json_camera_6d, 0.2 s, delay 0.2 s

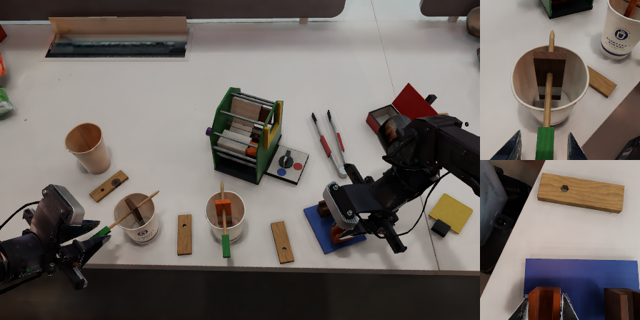R 183 124 724, -52 63 58, -32 -77 55, 20. L -236 120 672, 63 -15 76, 68 58 -45, 29. Camera 711, -4 -57 -82
{"right": {"position": [0.183, 0.124, 0.724], "rotation": [-0.793, -0.098, -0.601, -0.321, -0.771, 0.550], "gripper": 0.020}, "left": {"position": [-0.236, 0.120, 0.672], "rotation": [0.370, -0.803, -0.466, 0.684, 0.575, -0.448], "gripper": 0.029}}

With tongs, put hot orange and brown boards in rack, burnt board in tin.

{"right": {"position": [0.179, 0.124, 0.723], "rotation": [-0.828, -0.225, -0.513, -0.133, -0.811, 0.570], "gripper": 0.009}, "left": {"position": [-0.236, 0.121, 0.672], "rotation": [0.370, -0.803, -0.468, 0.683, 0.576, -0.448], "gripper": 0.030}}
